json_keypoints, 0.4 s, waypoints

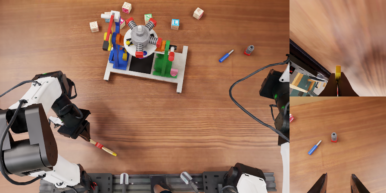R 298 -341 238, 76 -23 -61, -29 -96 0, 27. L 151 237 56, -49 -31 -81, 83 -46 -32, 4. Camera 37 35 886, 30 0 -95, -1 -100 -1
{"right": {"points": [207.3, -313.9, 311.7, 304.9, -318.6, 238.4, 291.6, -363.4, 238.4]}, "left": {"points": [209.2, 275.1, 153.8, 160.5, 231.9, 52.3, 140.8, 243.0, 59.9]}}

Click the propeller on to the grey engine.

{"right": {"points": [212.9, -293.7, 309.1, 311.3, -292.4, 236.6, 300.4, -337.9, 236.1]}, "left": {"points": [213.9, 269.8, 174.9, 169.8, 224.5, 72.4, 153.1, 234.5, 77.2]}}
